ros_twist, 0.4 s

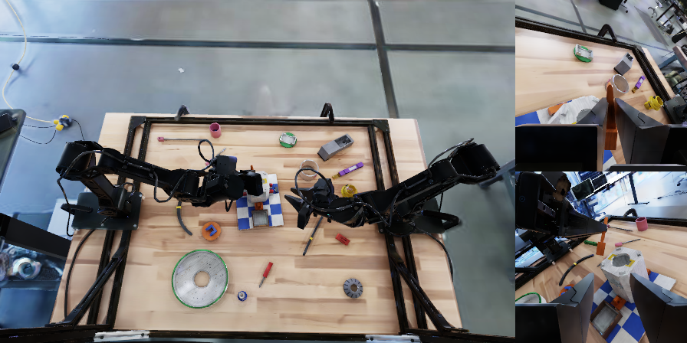R 8 -95 179, 45 85 -28, 74 -53 -40, 32. L 76 24 177, 61 -62 -50, -35 -77 52, 7. Camera -314 6 1024, 42 0 -91, 1 -100 1

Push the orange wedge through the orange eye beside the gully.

right_twist: {linear: {x: 0.000, y: 0.000, z: 0.000}, angular: {x: 0.00, y: 0.00, z: 0.00}}
right_gripper: {position: 0.032}
left_twist: {linear: {x: -0.014, y: -0.035, z: 0.013}, angular: {x: -0.17, y: -0.01, z: 0.20}}
left_gripper: {position: 0.000}
